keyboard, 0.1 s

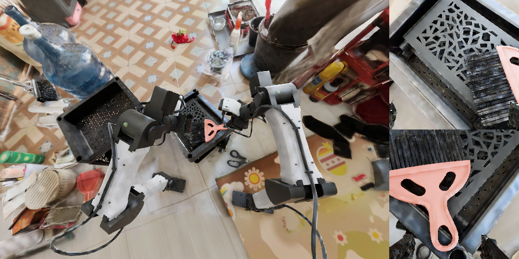R 97 522 225, -52 85 10, 24 4 97, 59. L -113 467 211, 11 88 46, 98 -1 -22, 94. Camera 777, -9 94 33, 100 10 0

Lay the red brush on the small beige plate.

R> f1 x1
